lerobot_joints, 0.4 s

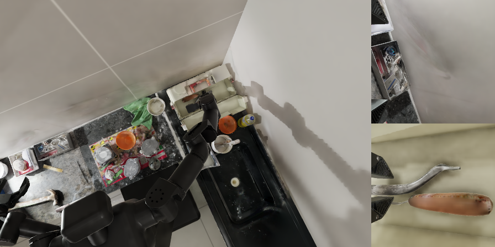R joints -57 -53 111 -29 -9 -16 15, 448 -643 13, 39 -20 -90, 92 3 40, 28. L joints 4 7 48 -130 -31 48 -90, 375 452 292, 77 -27 -58, -34 -94 -1, 103. Camera 134 -370 1490, 13 -5 -99, -39 -92 0
{"right_j1.pos": -56.7, "right_j2.pos": -52.7, "right_j3.pos": 111.3, "right_j4.pos": -28.6, "right_j5.pos": -9.4, "right_j6.pos": -15.8, "right_j7.pos": 15.5, "right_grip.pos": 27, "left_j1.pos": 3.6, "left_j2.pos": 7.3, "left_j3.pos": 47.5, "left_j4.pos": -129.7, "left_j5.pos": -31.5, "left_j6.pos": 47.7, "left_j7.pos": -89.9, "left_grip.pos": 100}

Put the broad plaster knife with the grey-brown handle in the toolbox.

{"right_j1.pos": -56.7, "right_j2.pos": -52.3, "right_j3.pos": 111.3, "right_j4.pos": -28.0, "right_j5.pos": -9.4, "right_j6.pos": -16.3, "right_j7.pos": 15.7, "right_grip.pos": 29, "left_j1.pos": 3.6, "left_j2.pos": 7.3, "left_j3.pos": 47.5, "left_j4.pos": -129.7, "left_j5.pos": -31.5, "left_j6.pos": 47.7, "left_j7.pos": -89.9, "left_grip.pos": 100}
